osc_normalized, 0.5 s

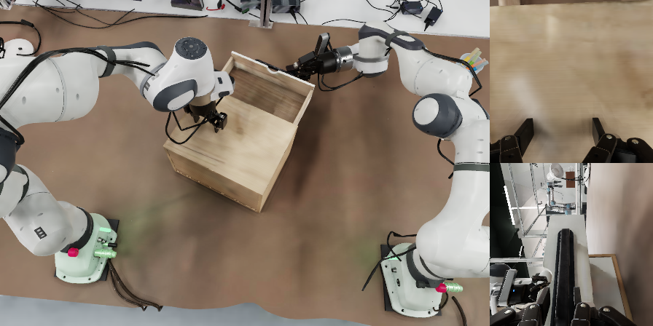R 618 -96 156, -35 94 0, 0 0 -100, 32. L 344 158 214, 1 -1 -100, -38 -92 1, 70. Camera -174 1 1164, 39 3 -92, 9 -100 1

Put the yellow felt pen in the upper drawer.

[0.005, -0.677, 0.318, -0.642, -0.226, -0.044, 0.27, -0.243, 0.262, 0.281, -0.001, -0.001, -0.003, -0.60]
